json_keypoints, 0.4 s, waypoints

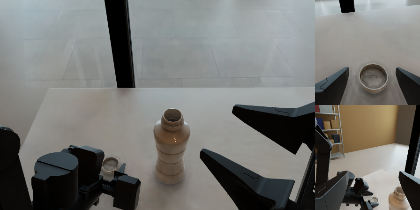R 211 -39 307, 59 81 -3, 81 -59 -2, 64. L 364 134 21, 86 -27 -44, -31 -95 0, 62. Camera 62 28 491, 72 0 -70, 0 -100 0
{"right": {"points": [140.3, -136.0, 309.7, 177.3, -14.4, 307.4, 245.0, -64.0, 305.9]}, "left": {"points": [261.4, 166.9, 73.3, 351.6, 95.3, 20.5, 376.6, 173.2, 20.8]}}

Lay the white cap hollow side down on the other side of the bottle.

{"right": {"points": [141.6, -136.7, 309.4, 177.2, -14.8, 307.4, 245.3, -63.4, 305.9]}, "left": {"points": [266.2, 166.1, 65.4, 362.8, 114.1, 12.7, 375.2, 152.2, 13.1]}}
